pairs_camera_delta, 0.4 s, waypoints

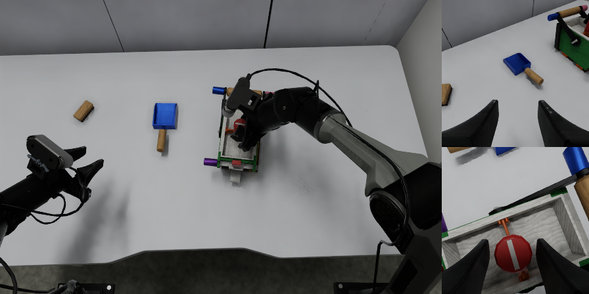R 47 -45 826, -44 14 89, 46 -81 36, 48. L -276 24 748, 50 -42 76, 81 54 -24, 43. Camera 853, -1 -40 -92

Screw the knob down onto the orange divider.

R: position x=+0 y=-1 z=-3 rotation rx=+0.4 ry=-0.3 rz=-0.1 grip=+1 | L: rotation rx=-0.1 ry=+0.1 rz=+0.0
